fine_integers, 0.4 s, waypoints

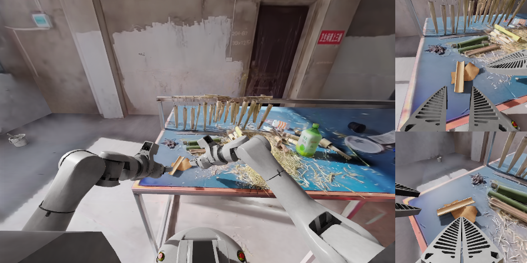R 346 57 81, 52 57 -64, 74 -67 0, 0. L 290 179 99, 71 -23 -67, -32 -95 0, 54. Base. Camera -236 28 598, 87 -1 -49, 0 -100 0
34630,5689,8051,-23541,-10356,-10974,0,28987,17888,9884,27230,-4439,12127,5442,0,0,0

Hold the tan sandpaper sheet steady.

done
